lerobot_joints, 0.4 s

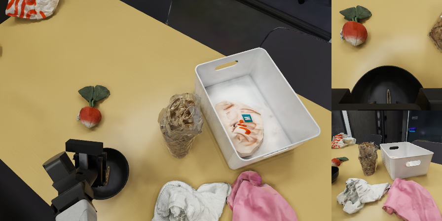R joints 64 83 54 -26 26 32, 196 283 105, 62 28 -73, 41 -91 0, 35. Camera 157 4 863, 39 24 -89, 51 -86 -1
{"j1.pos": 64.3, "j2.pos": 83.3, "j3.pos": 54.4, "j4.pos": -25.6, "j5.pos": 26.1, "j6.pos": 31.9, "grip.pos": 47}

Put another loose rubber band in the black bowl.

{"j1.pos": 54.8, "j2.pos": 83.7, "j3.pos": 83.0, "j4.pos": -53.8, "j5.pos": 26.6, "j6.pos": 31.1, "grip.pos": 47}
